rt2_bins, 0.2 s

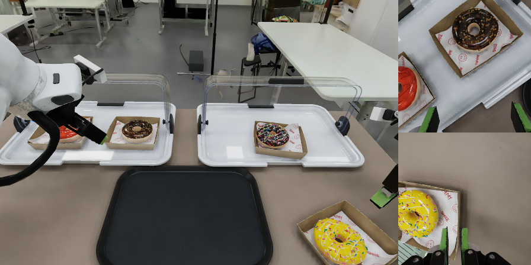R 319 -396 85, -15 39 -91, 41 -81 -41, 17. L 486 229 114, 49 -19 -85, -53 -84 -12, 83. Camera 26 -10 482, 78 -3 -62, -2 -100 3

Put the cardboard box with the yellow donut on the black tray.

0 125 124 129 129 131 128 199 128 128 128 128 128 128 0
